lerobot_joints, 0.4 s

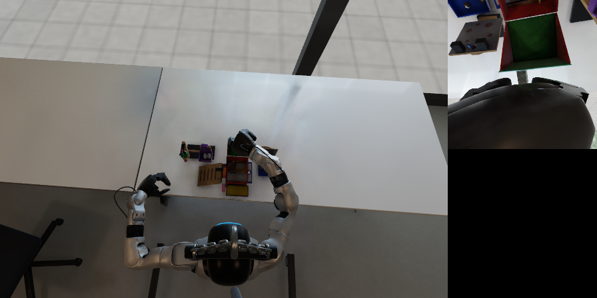R joints -82 -41 46 33 -62 -36 6, 442 -58 274, 52 -12 -84, 21 98 -1, 26, tips -30 65 134, -28 94 126, -56 38 53. L joints 7 70 15 -4 -26 14 -34, 256 256 180, 1 -88 -47, 100 2 -3, 12, tips 28 73 126, 28 92 122, 58 42 50. Camera 26 15 1137, 40 1 -92, 3 -100 0
{"right_j1.pos": -81.6, "right_j2.pos": -41.4, "right_j3.pos": 45.6, "right_j4.pos": 32.6, "right_j5.pos": -61.7, "right_j6.pos": -35.8, "right_j7.pos": 5.8, "right_grip.pos": 27, "right_thumb_x.pos": -29.5, "right_thumb_y.pos": 64.6, "right_thumb_z.pos": 134.0, "right_index_x.pos": -28.2, "right_index_y.pos": 94.4, "right_index_z.pos": 125.6, "right_middle_x.pos": -56.1, "right_middle_y.pos": 38.5, "right_middle_z.pos": 53.1, "left_j1.pos": 6.7, "left_j2.pos": 70.0, "left_j3.pos": 15.3, "left_j4.pos": -3.5, "left_j5.pos": -25.6, "left_j6.pos": 13.6, "left_j7.pos": -33.9, "left_grip.pos": 12, "left_thumb_x.pos": 28.0, "left_thumb_y.pos": 73.2, "left_thumb_z.pos": 125.9, "left_index_x.pos": 28.0, "left_index_y.pos": 91.9, "left_index_z.pos": 122.4, "left_middle_x.pos": 58.3, "left_middle_y.pos": 42.5, "left_middle_z.pos": 50.4}

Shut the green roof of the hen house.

{"right_j1.pos": -81.7, "right_j2.pos": -41.3, "right_j3.pos": 45.6, "right_j4.pos": 32.6, "right_j5.pos": -61.7, "right_j6.pos": -35.7, "right_j7.pos": 5.8, "right_grip.pos": 34, "right_thumb_x.pos": -29.5, "right_thumb_y.pos": 64.9, "right_thumb_z.pos": 133.9, "right_index_x.pos": -28.2, "right_index_y.pos": 94.4, "right_index_z.pos": 125.6, "right_middle_x.pos": -56.1, "right_middle_y.pos": 38.5, "right_middle_z.pos": 53.0, "left_j1.pos": 7.0, "left_j2.pos": 70.2, "left_j3.pos": 16.7, "left_j4.pos": -2.8, "left_j5.pos": -25.0, "left_j6.pos": 13.2, "left_j7.pos": -33.8, "left_grip.pos": 19, "left_thumb_x.pos": 27.9, "left_thumb_y.pos": 74.0, "left_thumb_z.pos": 125.7, "left_index_x.pos": 27.9, "left_index_y.pos": 91.7, "left_index_z.pos": 122.3, "left_middle_x.pos": 58.3, "left_middle_y.pos": 42.5, "left_middle_z.pos": 50.4}
